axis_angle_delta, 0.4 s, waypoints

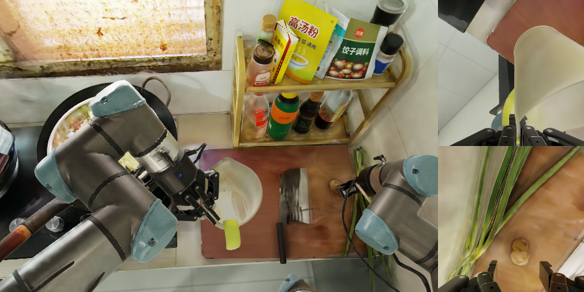R 396 -407 108, 28 2 -96, -34 94 -8, 56. L 283 -21 286, -44 -47 -76, 66 -74 8, 6. Camera 134 -28 911, 45 -2 -90, -5 -100 0

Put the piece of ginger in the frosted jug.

right position: 1.2 0.7 -1.3; rotation: -0.14 -0.71 0.70 1.3; gripper: 5.6
left position: 0.0 0.0 0.0; gripper: 0.0
